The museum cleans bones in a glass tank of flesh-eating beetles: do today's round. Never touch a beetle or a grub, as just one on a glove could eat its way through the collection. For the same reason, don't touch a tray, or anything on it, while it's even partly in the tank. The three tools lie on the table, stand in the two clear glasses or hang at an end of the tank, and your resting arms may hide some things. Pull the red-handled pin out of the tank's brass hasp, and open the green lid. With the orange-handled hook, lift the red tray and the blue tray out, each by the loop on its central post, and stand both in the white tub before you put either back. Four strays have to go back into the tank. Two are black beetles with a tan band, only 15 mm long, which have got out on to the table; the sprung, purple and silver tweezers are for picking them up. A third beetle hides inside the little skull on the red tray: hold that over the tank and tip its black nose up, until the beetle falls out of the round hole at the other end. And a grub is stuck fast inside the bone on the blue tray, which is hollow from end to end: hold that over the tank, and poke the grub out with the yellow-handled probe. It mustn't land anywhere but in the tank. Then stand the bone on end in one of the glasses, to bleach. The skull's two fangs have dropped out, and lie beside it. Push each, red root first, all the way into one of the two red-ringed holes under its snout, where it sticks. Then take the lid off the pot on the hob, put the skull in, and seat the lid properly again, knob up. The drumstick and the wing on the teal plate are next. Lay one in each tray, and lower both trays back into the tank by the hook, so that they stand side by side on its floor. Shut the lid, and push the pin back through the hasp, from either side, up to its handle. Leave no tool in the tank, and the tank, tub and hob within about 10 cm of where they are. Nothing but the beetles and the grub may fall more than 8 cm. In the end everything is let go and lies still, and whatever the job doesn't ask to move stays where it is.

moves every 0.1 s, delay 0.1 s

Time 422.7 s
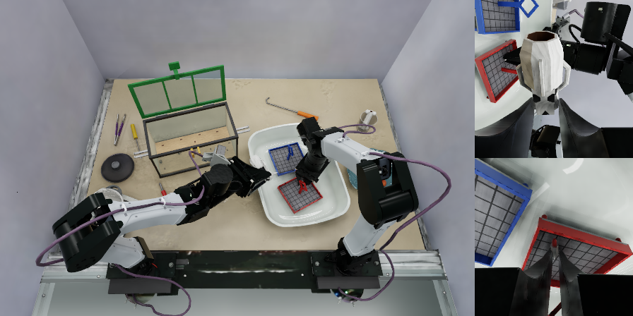C562 R556738354503600506577502436007 L522702344570533564529406517028

R503436510506497501494 L499494498517509514490
R509436500502495500494 L501495498523513519490
R513440493498494498494 L501496499527515522490
R507454487497488499494 L503496496530518525490
R499465484498482500494 L504496494532519526490
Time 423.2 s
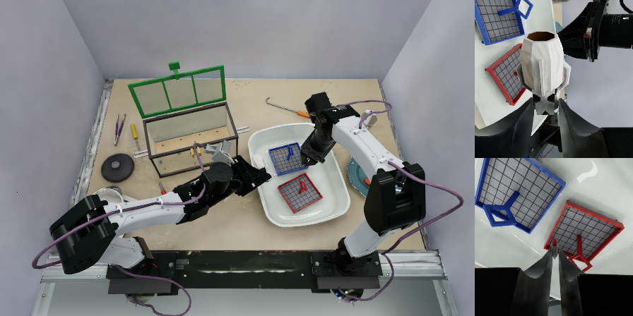C562 R556715362500599516577510438007 L522701343572533562546412493028

R493485481499474500494 L503496494533519526490
R491497482501468500494 L502497496534519526490
R487499487504462501494 L502502496534519526490
R484499489507457501494 L502505498533519527490
R482497493509454501494 L502504498534519526490
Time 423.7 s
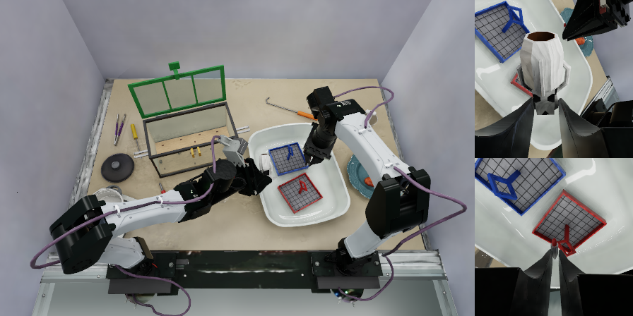C562 R556710359498599516591508460007 L523701342575533558563438453028

R481496495511452502494 L502503499534520526490
R481496496511451502494 L503503499534520526490
R482496497512451502494 L503503499534520525490
R481496497512451502494 L503502499535519525490
R480496497512451502494 L503504499535519524490
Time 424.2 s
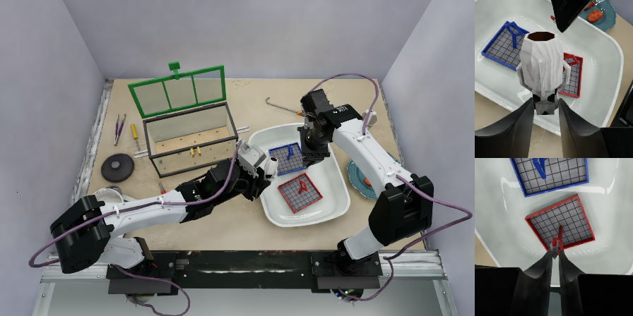C562 R553708357490597522599509504007 L523701342578533554562476425028

R480496497512451503494 L501509498535519524490
R479496496512450503494 L499513498535519524490
R479496496512450503493 L499514499535519524490
R478495496513450503493 L499514498535520523490
R479496492511450503493 L499514498535520523490
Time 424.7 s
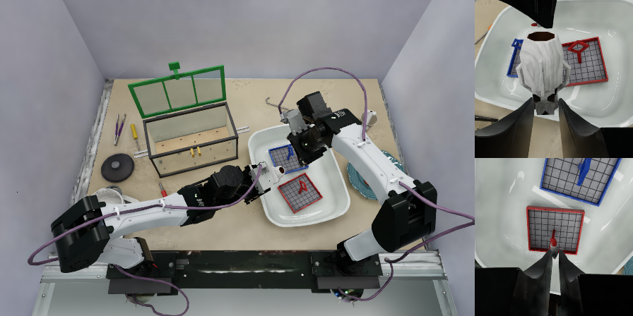C562 R549707357477594523581506558007 L523701341580534549541528413028

R481497489509450503493 L500514497535520523490
R479491492511450504493 L501512497536520522490
R476486495513450505493 L502512497536520521490
R475489495512450505493 L501512497536520521490
R475492494511449505493 L501512497536520520490
